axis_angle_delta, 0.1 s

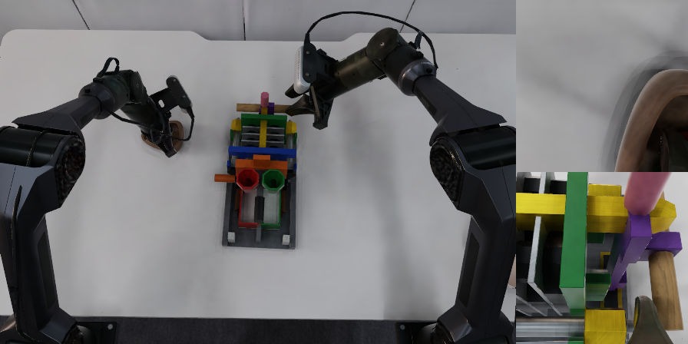R 452 -73 134, 4 67 -74, 100 -6 0, 34. L 438 202 19, 9 -16 -98, -87 -50 0, 10. Camera -1 1 858, 38 0 -92, -1 -100 0

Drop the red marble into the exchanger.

right rotation: -0.35 0.93 0.07 0.1; gripper: 3.4
left position: 0.0 0.0 0.0; rotation: 0.01 1.00 0.00 0.4; gripper: 0.0
